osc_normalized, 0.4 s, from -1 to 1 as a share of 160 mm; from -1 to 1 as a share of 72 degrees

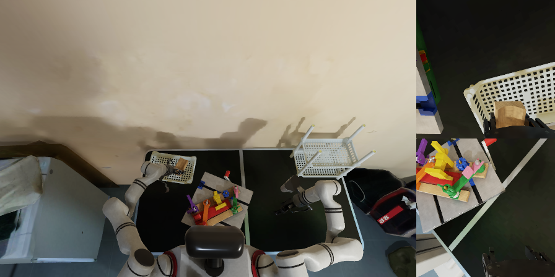R 265 -336 152, -1 33 -94, 67 -70 -26, 62. L 493 192 89, 36 -25 -90, 45 89 -7, 52. Camera -12 21 1329, 50 0 -87, 0 -100 0

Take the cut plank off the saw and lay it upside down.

[0.000, 0.000, 0.000, 0.000, 0.000, 0.000, -1.00, 0.053, 0.043, -0.135, 0.033, 0.035, 0.158, 0.66]
